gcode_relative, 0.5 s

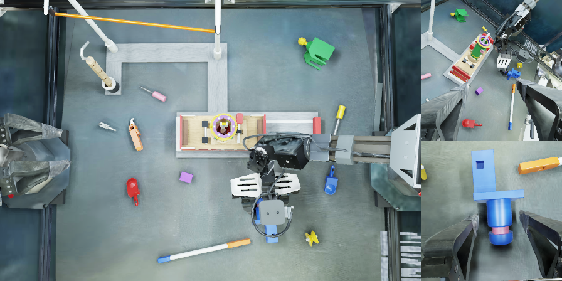R -101 -107 21, -67 -6 -74, -8 100 0, 50. L 27 246 347, 20 -87 -45, -76 -42 49, 57. Camera -3 4 857, 8 2 -100, 1 -100 -2

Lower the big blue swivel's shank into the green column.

T1 G91 G1 X-1.9 Y-1.2 Z-1.1 A-0.6 B0.1 C-0.3 S44.6
T2 G91 G1 X0.0 Y0.0 Z0.0 A0.0 B0.0 C0.0 S57.6
